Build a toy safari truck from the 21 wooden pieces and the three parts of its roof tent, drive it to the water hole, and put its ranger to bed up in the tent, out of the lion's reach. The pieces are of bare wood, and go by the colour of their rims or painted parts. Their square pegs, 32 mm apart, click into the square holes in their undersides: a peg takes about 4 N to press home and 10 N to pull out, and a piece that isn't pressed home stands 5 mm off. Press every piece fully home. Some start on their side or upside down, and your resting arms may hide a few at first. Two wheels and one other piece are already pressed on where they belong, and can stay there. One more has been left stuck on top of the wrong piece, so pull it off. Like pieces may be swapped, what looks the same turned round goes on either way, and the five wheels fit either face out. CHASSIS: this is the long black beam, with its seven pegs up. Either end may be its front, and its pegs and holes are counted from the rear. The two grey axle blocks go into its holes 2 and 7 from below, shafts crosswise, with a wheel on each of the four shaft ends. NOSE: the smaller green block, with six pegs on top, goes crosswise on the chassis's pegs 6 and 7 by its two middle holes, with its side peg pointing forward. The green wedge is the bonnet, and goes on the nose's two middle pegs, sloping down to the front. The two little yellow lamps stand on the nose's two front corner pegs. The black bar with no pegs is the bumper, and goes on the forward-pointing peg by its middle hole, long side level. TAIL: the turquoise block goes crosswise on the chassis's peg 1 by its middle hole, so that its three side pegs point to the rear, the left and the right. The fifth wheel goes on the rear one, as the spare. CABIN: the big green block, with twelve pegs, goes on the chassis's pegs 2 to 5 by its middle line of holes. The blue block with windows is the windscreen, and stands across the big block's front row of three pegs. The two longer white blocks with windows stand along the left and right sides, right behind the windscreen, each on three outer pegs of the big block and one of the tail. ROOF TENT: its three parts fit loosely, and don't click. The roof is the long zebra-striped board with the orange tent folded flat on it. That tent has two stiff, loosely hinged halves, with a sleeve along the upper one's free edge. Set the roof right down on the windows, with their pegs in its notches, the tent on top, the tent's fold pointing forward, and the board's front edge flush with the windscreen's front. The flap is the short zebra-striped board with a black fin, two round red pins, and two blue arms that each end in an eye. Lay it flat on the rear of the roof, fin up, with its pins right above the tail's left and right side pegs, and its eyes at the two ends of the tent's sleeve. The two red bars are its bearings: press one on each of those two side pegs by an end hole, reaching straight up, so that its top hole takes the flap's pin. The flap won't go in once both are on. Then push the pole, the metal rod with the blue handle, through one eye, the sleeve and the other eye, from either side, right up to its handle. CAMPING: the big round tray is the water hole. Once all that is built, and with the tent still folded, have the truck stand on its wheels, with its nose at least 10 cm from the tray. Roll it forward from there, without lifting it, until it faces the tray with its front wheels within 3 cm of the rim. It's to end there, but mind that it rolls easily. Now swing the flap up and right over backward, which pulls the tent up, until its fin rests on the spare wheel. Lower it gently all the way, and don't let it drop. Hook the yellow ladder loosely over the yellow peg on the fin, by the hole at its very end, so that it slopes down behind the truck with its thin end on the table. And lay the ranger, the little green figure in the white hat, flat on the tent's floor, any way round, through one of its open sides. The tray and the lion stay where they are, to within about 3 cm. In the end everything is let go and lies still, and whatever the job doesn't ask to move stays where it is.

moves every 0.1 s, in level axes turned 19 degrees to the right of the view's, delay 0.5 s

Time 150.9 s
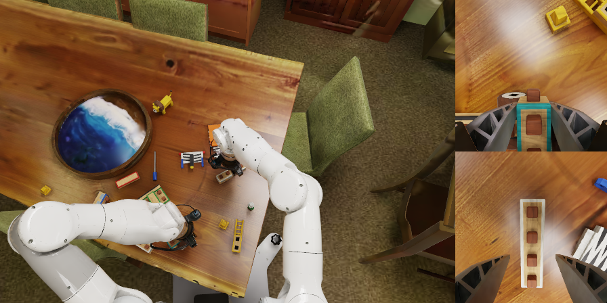C546 R547722497500600499426500567050e604613454 L531717424509599513582500443031e478586385

hold
L499503500
L500506499
L499507498
